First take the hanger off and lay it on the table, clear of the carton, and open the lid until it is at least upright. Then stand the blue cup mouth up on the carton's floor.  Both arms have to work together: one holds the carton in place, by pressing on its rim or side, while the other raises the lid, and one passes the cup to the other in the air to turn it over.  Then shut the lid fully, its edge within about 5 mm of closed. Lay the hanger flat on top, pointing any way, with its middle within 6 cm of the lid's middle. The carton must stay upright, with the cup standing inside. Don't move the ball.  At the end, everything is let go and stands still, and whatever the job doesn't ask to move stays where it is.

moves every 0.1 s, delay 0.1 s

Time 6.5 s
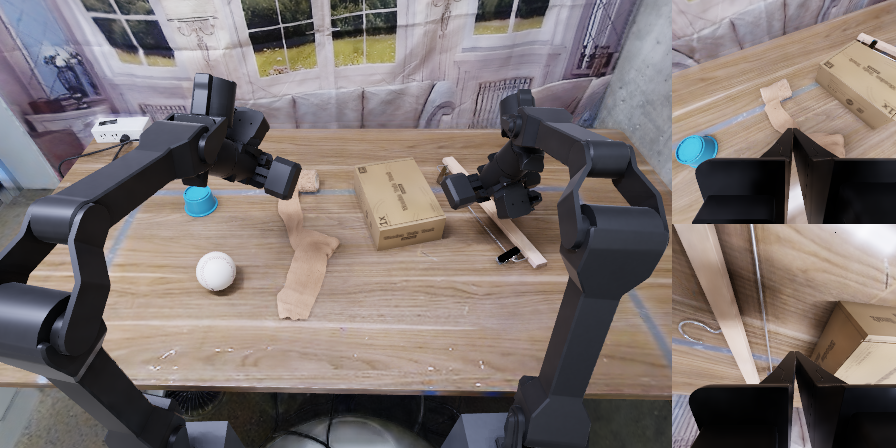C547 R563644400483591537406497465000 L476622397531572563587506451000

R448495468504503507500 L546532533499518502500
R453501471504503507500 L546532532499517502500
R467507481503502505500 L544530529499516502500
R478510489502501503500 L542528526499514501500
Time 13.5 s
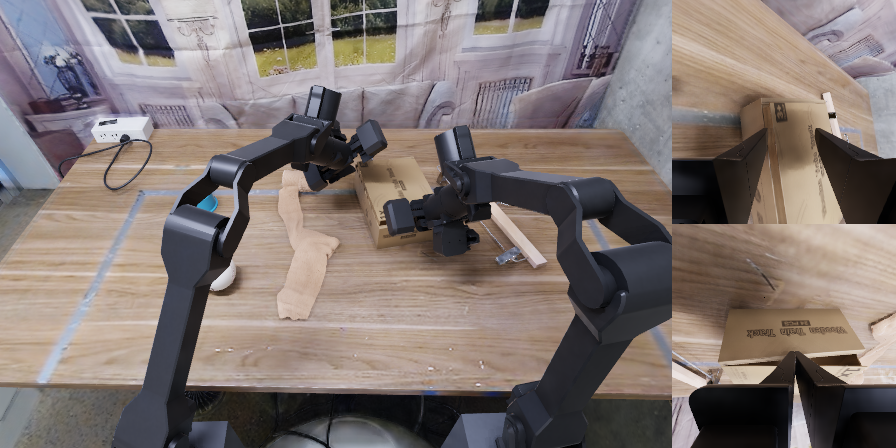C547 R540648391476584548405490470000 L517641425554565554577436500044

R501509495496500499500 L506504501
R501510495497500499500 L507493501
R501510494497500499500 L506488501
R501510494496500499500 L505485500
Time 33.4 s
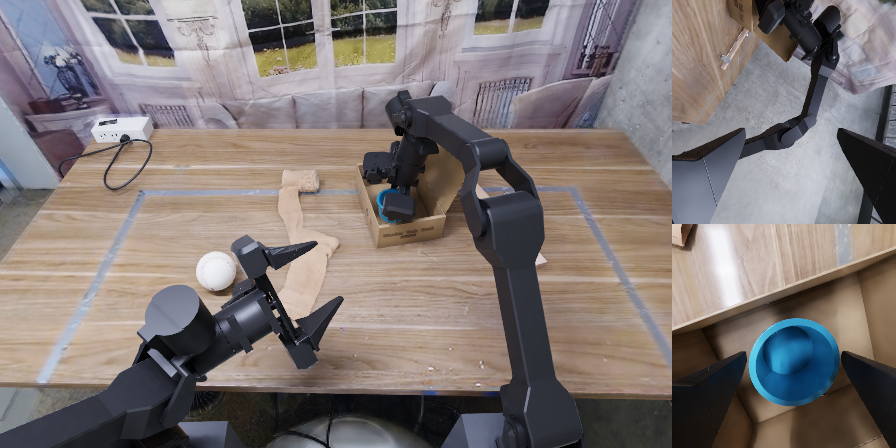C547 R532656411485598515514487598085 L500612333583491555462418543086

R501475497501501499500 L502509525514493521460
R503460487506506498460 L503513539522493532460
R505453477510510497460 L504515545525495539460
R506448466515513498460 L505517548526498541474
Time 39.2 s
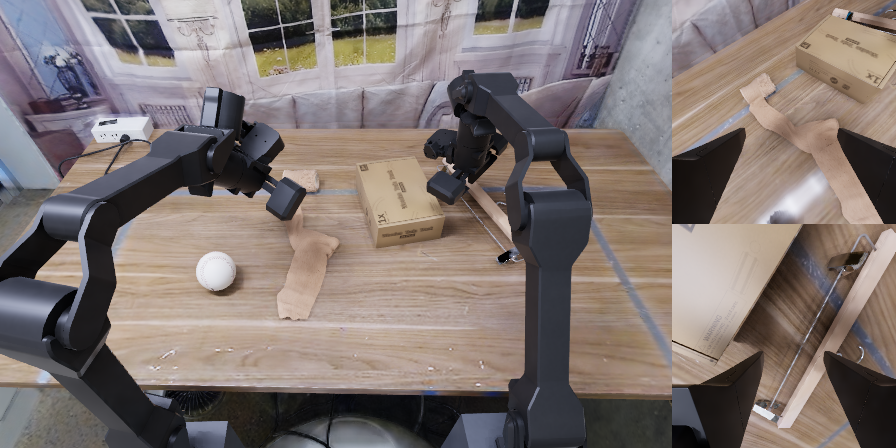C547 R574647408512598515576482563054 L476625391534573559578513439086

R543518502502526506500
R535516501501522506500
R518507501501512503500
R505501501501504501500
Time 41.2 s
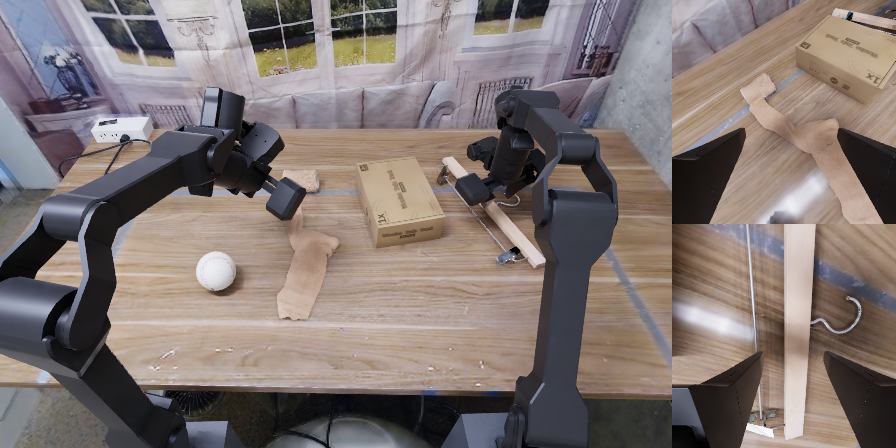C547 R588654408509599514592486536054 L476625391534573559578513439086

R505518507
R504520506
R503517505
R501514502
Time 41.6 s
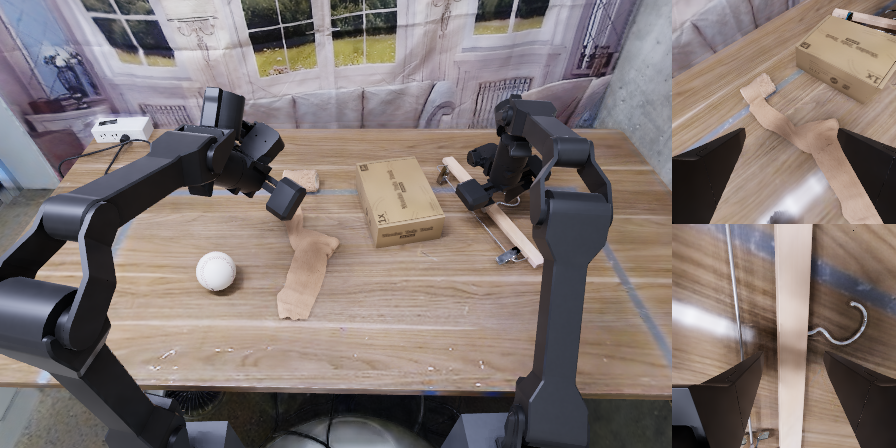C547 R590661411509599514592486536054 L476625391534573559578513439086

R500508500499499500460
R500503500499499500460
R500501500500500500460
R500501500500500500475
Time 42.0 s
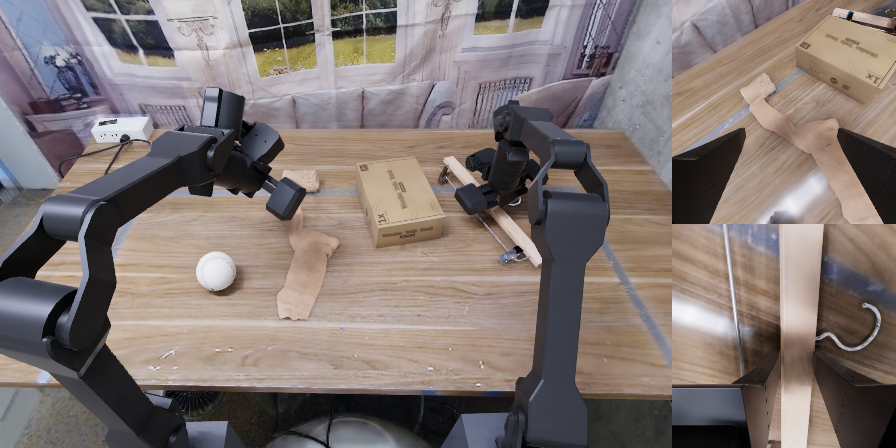C547 R590663411509599513592486537025 L476625391534573559578513439086

R500501500500500500476
R500499500500500500476
R500492500501499500490
R500483501503499500490
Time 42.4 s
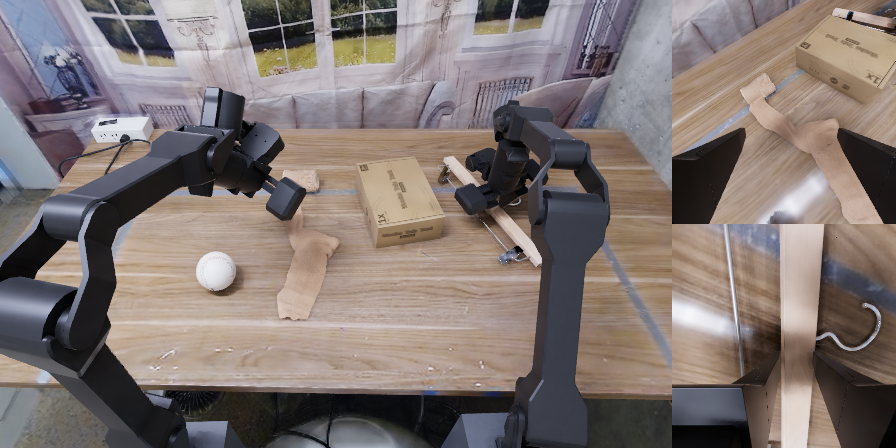C547 R590663411509599513592486537025 L476625391534573559578513439086

R500468503508497500490
R501459504512494500490
R493456501514488499490
R484457498515483498490
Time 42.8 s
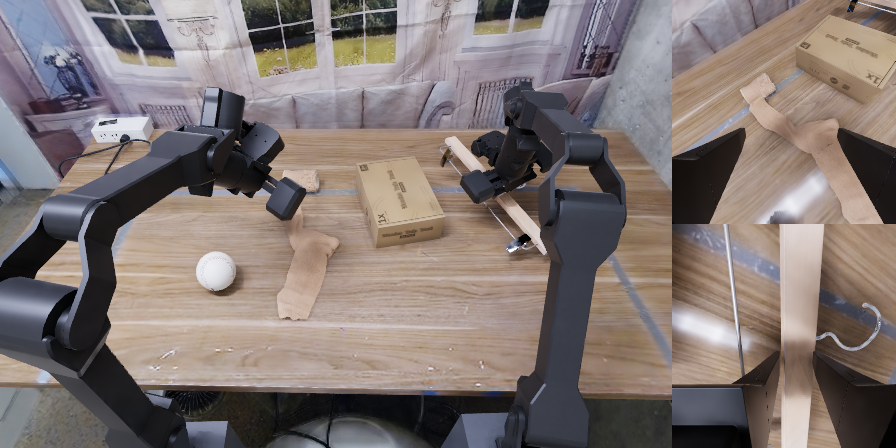C547 R590648412508596528588480542025 L476625391534573559578513439086

R467469490512475497490
R455479485509470496490
R446492483503467495490
R443496484499466495490
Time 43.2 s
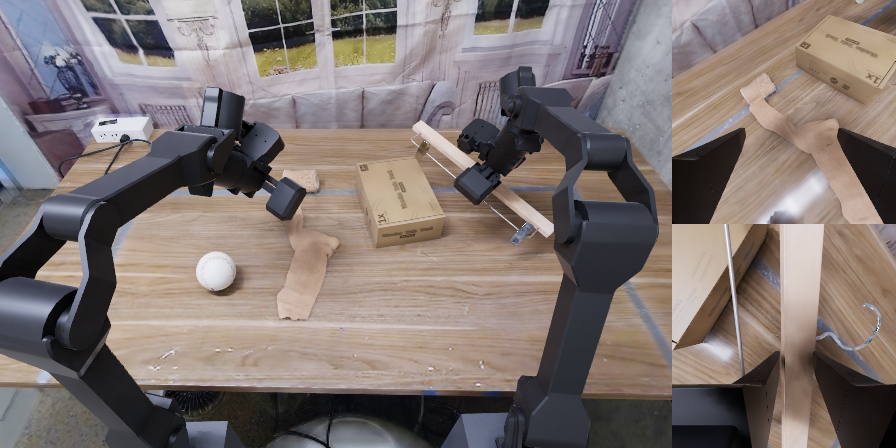C547 R573639408498591541565470570025 L476625391534573559578513439086

R443501491493467494490
R444504497489469494490
R449507501487473494490
R455509503487477494490
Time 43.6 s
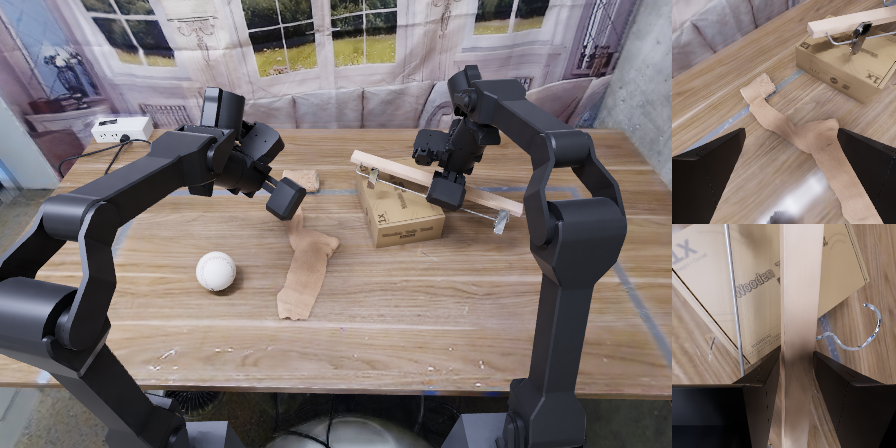C547 R550640406490596525526478594025 L476625391534573559578513439086

R469511503490484496490
R479512503493489497490
R491511502496495498490
R496509501
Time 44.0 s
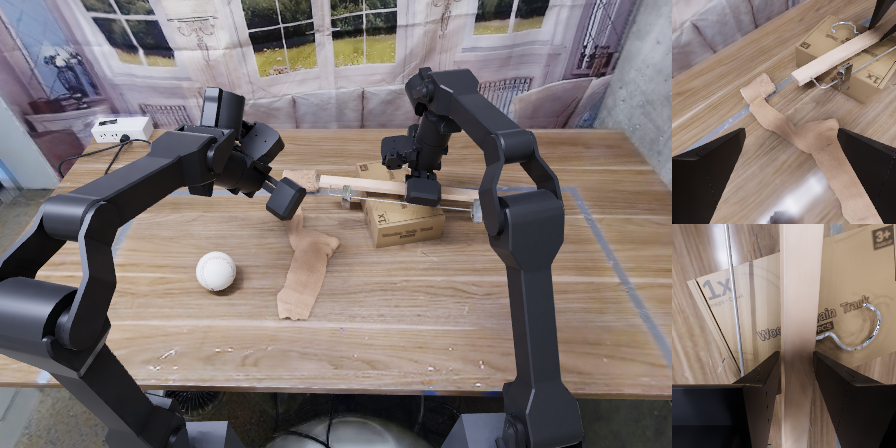C547 R541645407491599513509488599025 L476625391534573559578513439086

R499505501
R500502500
hold
hold
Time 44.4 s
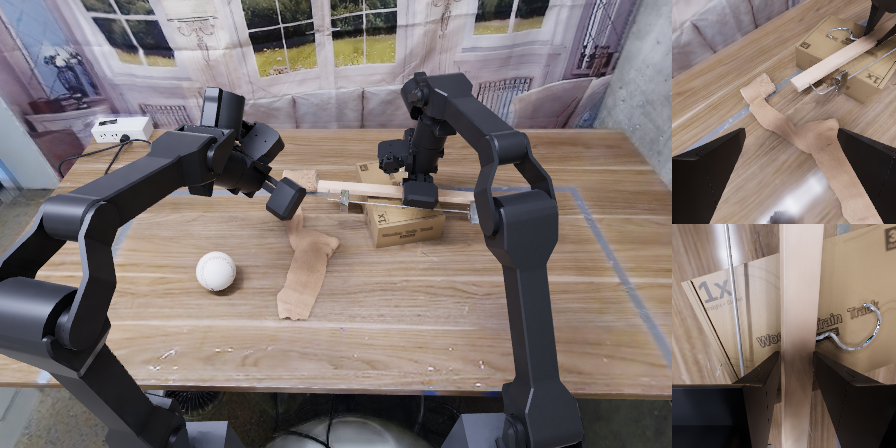C547 R541646407492599513509488599025 L476625391534573559578513439086

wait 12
R500501500500500500530
R500501500500500500530
R500500500500500500528
R500500500500500500507
hold
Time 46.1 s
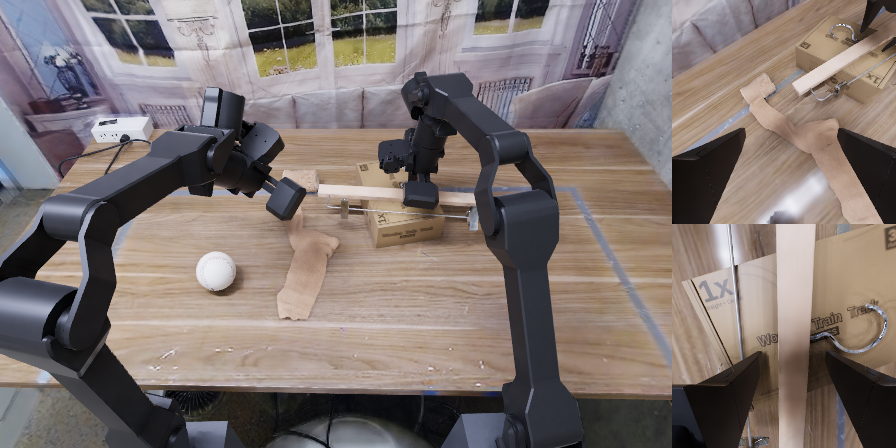C547 R541646407492599513509488599055 L476625391534573559578513439086

hold
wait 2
R501489497
R502478494501500501500
R504464491503500501500
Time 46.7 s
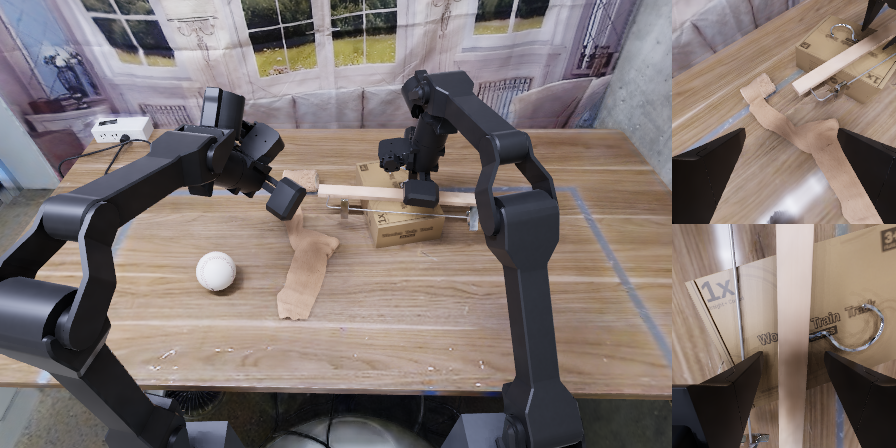C547 R541642406491599513509488599055 L476625391534573559578513439086

R505458488504500501500
R504460486504500500500
R503464485504500500500
R502480492
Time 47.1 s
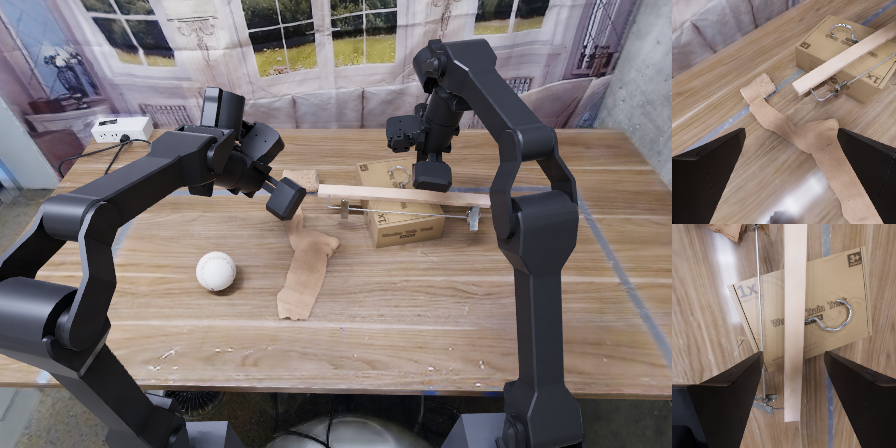C547 R543626401490598518509483598055 L476625391534573559578513439086

R501493497
hold
hold
hold
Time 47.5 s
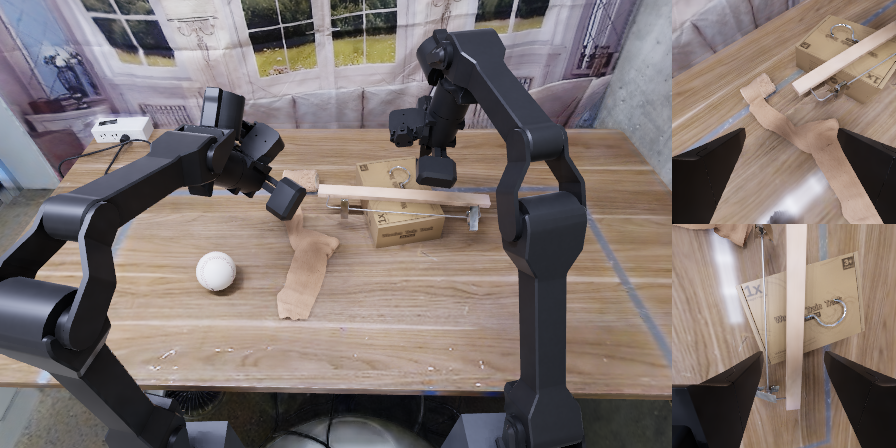C547 R543624401490598519509482598055 L476625391534573559578513439086

hold
hold
hold
hold
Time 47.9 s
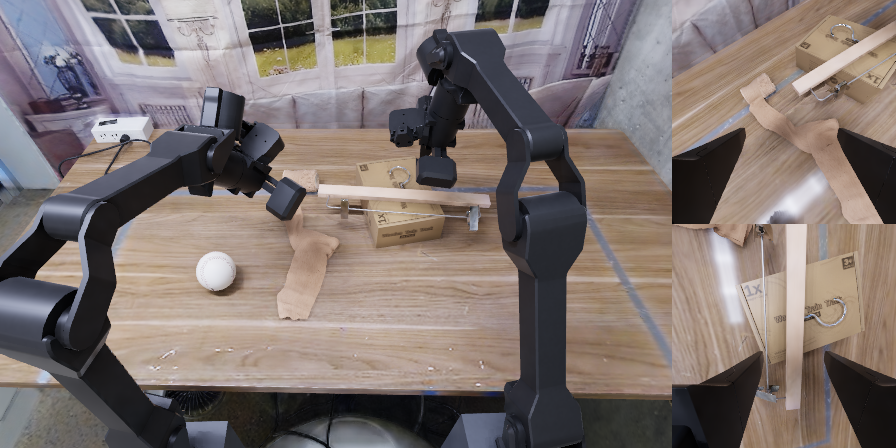C547 R543624401490598519509482598055 L476625391534573559578513439086

hold
hold
hold
hold
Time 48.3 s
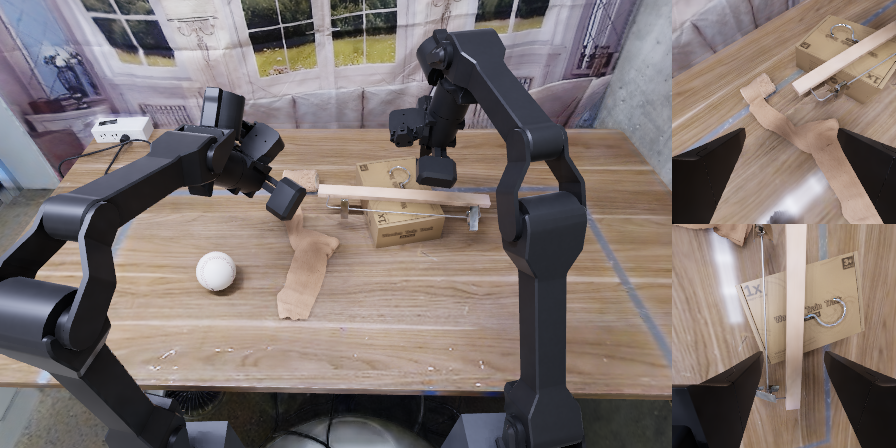C547 R543624401490598519509482598055 L476625391534573559578513439086

hold
hold
hold
hold
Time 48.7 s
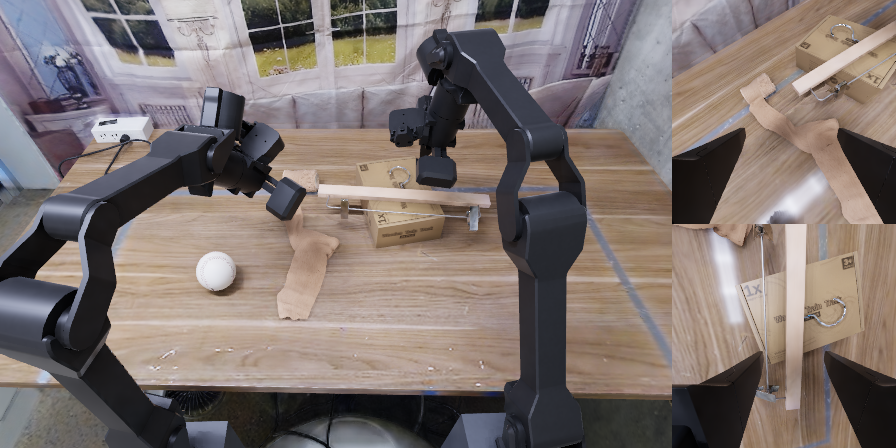C547 R543624401490598519509482598055 L476625391534573559578513439086

done
